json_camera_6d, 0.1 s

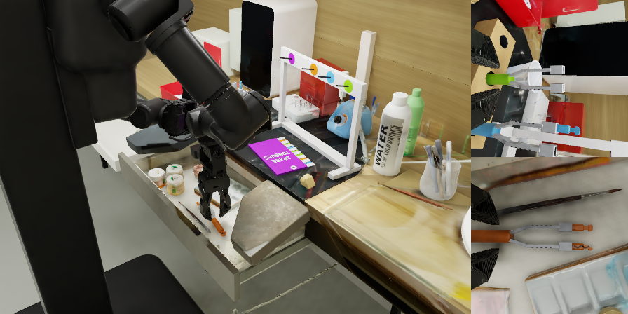R -61 188 1385, 2 86 51, 89 -24 38, 32. L -40 -161 1505, 54 -20 81, 83 28 -48, 28. Camera 737, -1 -85 -52
{"right": {"position": [-0.061, 0.188, 1.385], "rotation": [-0.446, -0.447, 0.775, 0.895, -0.241, 0.376], "gripper": 0.032}, "left": {"position": [-0.040, -0.161, 1.505], "rotation": [0.131, -0.937, -0.323, 0.828, 0.282, -0.484], "gripper": 0.028}}

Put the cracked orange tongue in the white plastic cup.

{"right": {"position": [-0.062, 0.192, 1.390], "rotation": [-0.445, -0.430, 0.785, 0.895, -0.242, 0.375], "gripper": 0.032}, "left": {"position": [-0.040, -0.160, 1.505], "rotation": [0.132, -0.938, -0.321, 0.828, 0.282, -0.484], "gripper": 0.028}}
